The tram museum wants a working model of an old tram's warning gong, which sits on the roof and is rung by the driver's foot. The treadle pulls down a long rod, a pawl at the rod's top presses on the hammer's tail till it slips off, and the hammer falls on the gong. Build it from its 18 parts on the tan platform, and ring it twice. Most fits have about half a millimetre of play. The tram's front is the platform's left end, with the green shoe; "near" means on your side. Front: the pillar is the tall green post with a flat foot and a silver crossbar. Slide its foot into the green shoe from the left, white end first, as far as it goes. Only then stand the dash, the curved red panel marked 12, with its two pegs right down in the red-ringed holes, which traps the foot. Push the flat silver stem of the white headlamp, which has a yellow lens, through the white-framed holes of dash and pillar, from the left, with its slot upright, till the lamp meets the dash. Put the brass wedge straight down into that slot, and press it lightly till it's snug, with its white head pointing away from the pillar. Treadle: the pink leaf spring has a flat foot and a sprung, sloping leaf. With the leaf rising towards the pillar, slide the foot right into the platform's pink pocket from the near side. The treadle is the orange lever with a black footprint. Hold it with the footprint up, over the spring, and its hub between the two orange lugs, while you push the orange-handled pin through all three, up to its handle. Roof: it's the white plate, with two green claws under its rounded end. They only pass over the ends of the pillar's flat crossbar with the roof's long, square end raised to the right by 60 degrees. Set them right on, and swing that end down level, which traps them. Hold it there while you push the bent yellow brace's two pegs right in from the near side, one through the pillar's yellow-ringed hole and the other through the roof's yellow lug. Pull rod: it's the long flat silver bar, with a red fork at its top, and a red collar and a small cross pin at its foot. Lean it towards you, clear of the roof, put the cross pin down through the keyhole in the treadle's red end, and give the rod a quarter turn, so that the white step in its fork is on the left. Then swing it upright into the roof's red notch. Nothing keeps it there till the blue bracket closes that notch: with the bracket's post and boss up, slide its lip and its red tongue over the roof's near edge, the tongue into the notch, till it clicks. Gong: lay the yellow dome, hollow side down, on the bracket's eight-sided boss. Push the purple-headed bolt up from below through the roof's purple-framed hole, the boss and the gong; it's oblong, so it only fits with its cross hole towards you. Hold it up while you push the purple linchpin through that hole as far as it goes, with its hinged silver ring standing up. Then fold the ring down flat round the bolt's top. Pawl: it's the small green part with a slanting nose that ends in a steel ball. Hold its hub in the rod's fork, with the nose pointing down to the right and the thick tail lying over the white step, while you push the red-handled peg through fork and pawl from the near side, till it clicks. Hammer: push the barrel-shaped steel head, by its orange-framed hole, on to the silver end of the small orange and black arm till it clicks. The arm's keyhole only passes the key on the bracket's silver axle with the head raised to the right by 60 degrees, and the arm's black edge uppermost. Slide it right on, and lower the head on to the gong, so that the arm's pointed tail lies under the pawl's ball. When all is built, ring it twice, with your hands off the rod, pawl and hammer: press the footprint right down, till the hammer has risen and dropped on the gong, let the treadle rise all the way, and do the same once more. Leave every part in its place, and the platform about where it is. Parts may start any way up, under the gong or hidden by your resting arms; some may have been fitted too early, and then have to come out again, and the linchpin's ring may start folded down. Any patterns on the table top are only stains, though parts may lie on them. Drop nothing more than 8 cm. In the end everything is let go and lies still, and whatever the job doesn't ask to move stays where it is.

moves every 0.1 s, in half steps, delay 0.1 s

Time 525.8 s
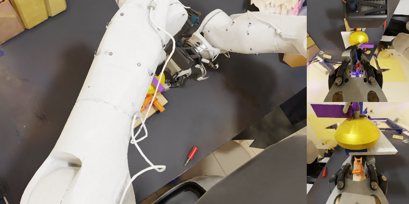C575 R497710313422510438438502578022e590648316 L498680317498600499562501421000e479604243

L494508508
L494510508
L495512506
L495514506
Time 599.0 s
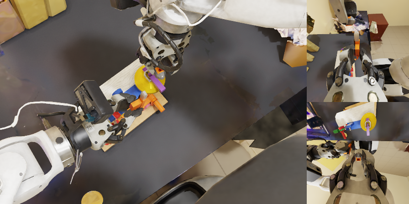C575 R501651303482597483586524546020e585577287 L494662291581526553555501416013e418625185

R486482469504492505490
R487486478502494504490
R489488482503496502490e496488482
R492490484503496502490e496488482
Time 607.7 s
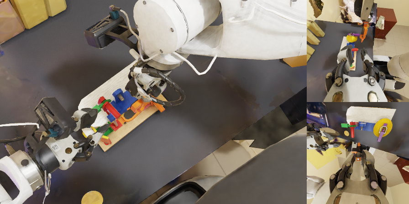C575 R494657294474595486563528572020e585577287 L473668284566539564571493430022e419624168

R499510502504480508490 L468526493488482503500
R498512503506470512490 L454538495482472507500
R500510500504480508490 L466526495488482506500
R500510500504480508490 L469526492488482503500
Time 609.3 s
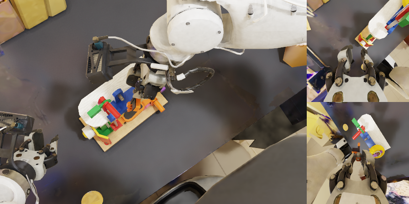C575 R493665296462590478497523597020e590585297 L440693280515573567599490488022e420624162

R496510505508472513490 L453540492482474507500
R499510502504480508490 L469530494488482503500
R499510502502480507490 L466530495488482503500
R496510502506474509490 L458538493484476505500
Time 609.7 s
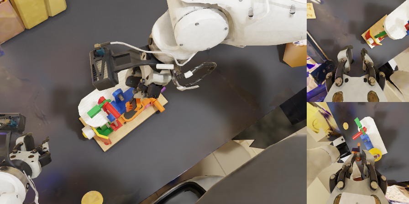C575 R492667297460588475478518596020e591587299 L432699279502580560600494504022e419624166

R498508503504482508490 L468532493486482505500
R496506502504484508490 L476526495488486503500
R498506503504484508490 L474524495490486503500
R499506502502486507490 L475522496490486503500
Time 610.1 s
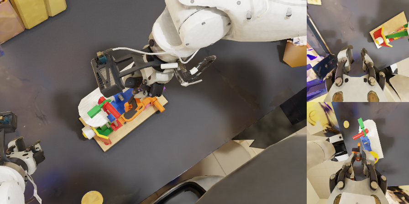C575 R492669298459587472464512593020e591589301 L425705278492584553598498517022e418624170

R499504502502488504490 L481520496492488501500
R497502500502490504490 L486516499493492502500
R497502500502494504490 L490512497496494502500
R496506502502484507490 L497506498
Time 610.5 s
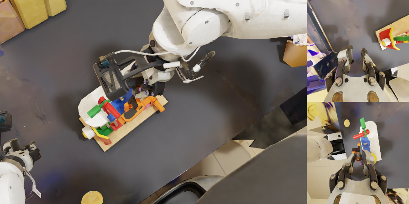C575 R492670298459586471458510590020e591591302 L422708277488587548597501524022e418624173

R496510502504474511490
R496508505504482508490
R498508503504480508490
R496510502506472512490
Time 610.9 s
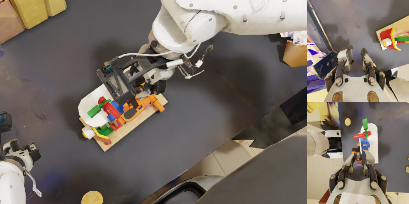C575 R491672299459585467442503582020e591594304 L422708277487587548597500524022e418624173

R496510502504480508490
R497502500502492504490
Re507512508
Re507512508
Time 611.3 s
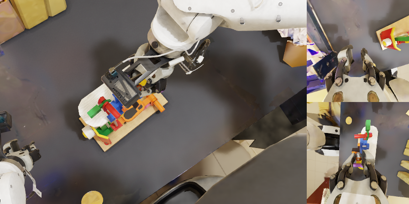C575 R491673299459584466435499576020e591597306 L422708277487587548597500524022e418624173

hold
hold
hold
hold
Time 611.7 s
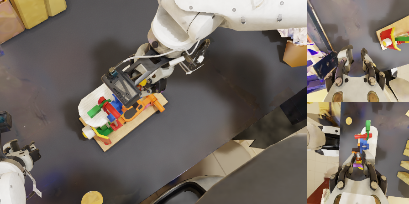C575 R491673299459584465435499576020e592598307 L422708277487587548597500524022e418624173

hold
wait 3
R496502505
R494504511499502502490
R495502506
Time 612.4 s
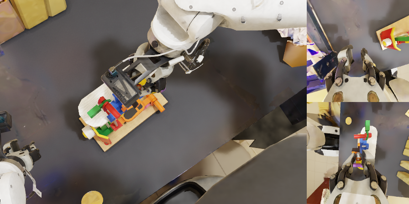C575 R490673300458584466435499576020e592599307 L422708277487587548597500524022e418624173

hold
hold
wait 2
R496500505
R493500510503500500490
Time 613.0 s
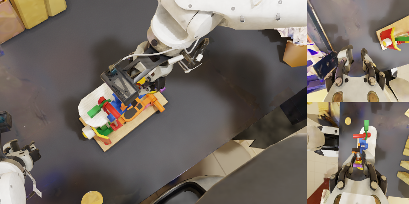C575 R490673301457584466436499577020e591599307 L422708277487587548597500524022e418624173

R493502510
R494500508
R494502508
R494502508
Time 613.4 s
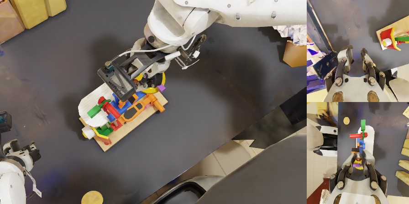C575 R488673303457584467436498577020e590600308 L422708277487587548597500524022e418624173

R495502506e494514508
R492500507e496514509
R492500507
R494502508
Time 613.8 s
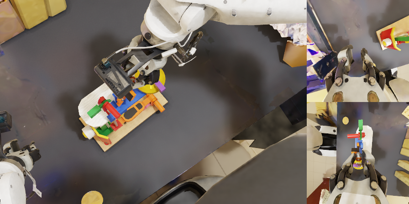C575 R487673304457584467436498577020e589601308 L422708277487587548597500524022e418624173

R498502503
hold
hold
hold
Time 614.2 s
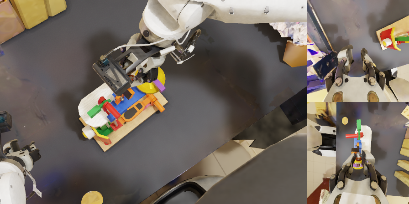C575 R487673305458584466436498577020e590603309 L422708277487587548597500524022e418624173

R504502501496500509490
R506504505488500519490
R512508507487502520490
R511508506486502519490
R509508504484500518490
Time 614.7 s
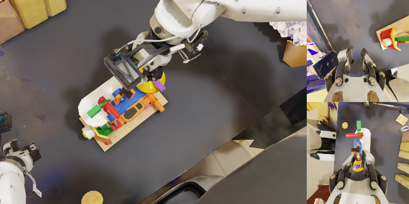C575 R488674306447575460436495577020e596609311 L422708277487587548597500524022e418624173

R510510507484500518490
R506506505490502513490
R506508505489502512490
R505506504486500515490
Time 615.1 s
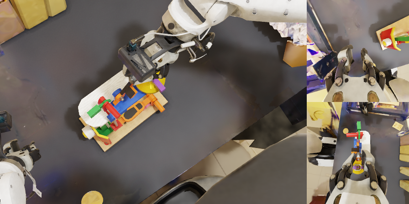C575 R489675306439565454437495577020e601616313 L422708277487587548597500524022e418624173

R508510509484500518490
R506508505489500512490
R506508505489500512490
R505506504488500516490
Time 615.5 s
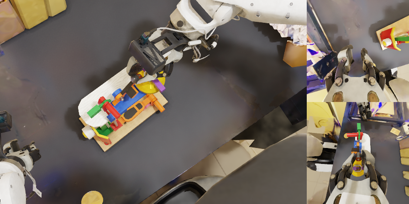C575 R490676307433554449436495577020e605623314 L422708277487587548597500524022e418624173

R507512508484502518490
R505508504489500512490
R504510505489500512490e502512501
R504508505486500515490e502516501
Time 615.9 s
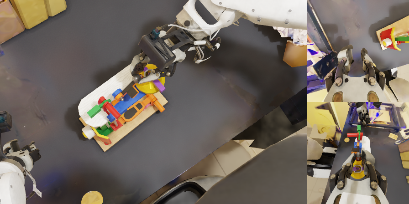C575 R491677308428542444437494577020e607629315 L422708277487587548597500524022e418624173

R508516506485500516490
R505510504490500510490
R503510502489500512490
R503506502487500518490
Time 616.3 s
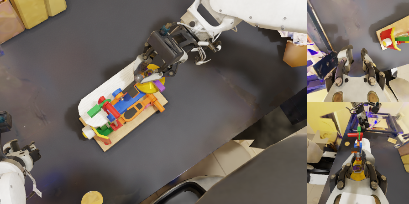C575 R491679308425530441437494577020e607633315 L422708277487587548597500524022e418624173

R506516505482500517490e490520503
R502510504490500510490e488500503
R500506503
hold
